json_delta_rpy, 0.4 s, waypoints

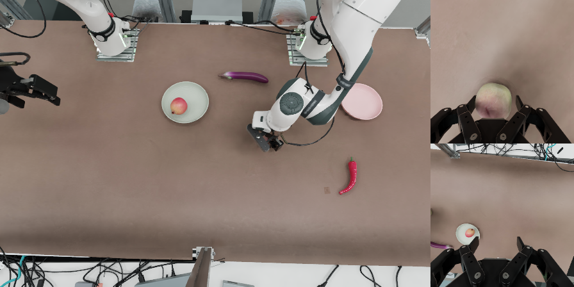R 571 -427 442, -5 2 -100, 7 -100 -2, 89. L 509 242 30, -3 -3 -100, -82 -57 4, 88. Camera 838 25 932, -32 0 -95, -2 100 0

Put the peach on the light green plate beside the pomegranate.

{"right": {"position": {"x": 0.0, "y": 0.0, "z": 0.1}}, "left": {"position": {"x": 8.4, "y": 3.6, "z": -1.7}, "rotation": {"roll": 1.7, "pitch": -1.7, "yaw": 0.4}, "grip": 1.00}}
